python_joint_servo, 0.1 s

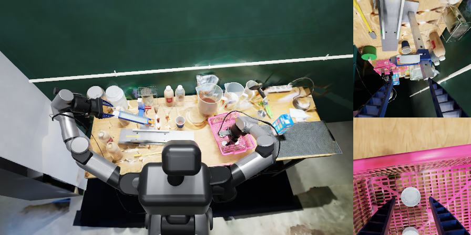R joints -73 -83 89 -80 61 -59 -5, 371 -367 60, -3 27 -96, 99 13 1, 55. L joints -105 87 -88 -38 147 102 3, 436 379 402, 26 -63 -73, 96 23 15, 59. Camera -181 -18 1344, 51 1 -86, -1 -100 -2
right.servo_j([-1.270, -1.447, 1.555, -1.396, 1.058, -1.035, -0.079])
right.gripper.move(0.055)
left.servo_j([-1.840, 1.520, -1.543, -0.667, 2.574, 1.774, 0.052])
left.gripper.move(0.059)

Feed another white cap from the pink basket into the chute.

right.servo_j([-1.254, -1.431, 1.555, -1.366, 1.044, -1.034, -0.096])
right.gripper.move(0.056)
left.gripper.move(0.060)
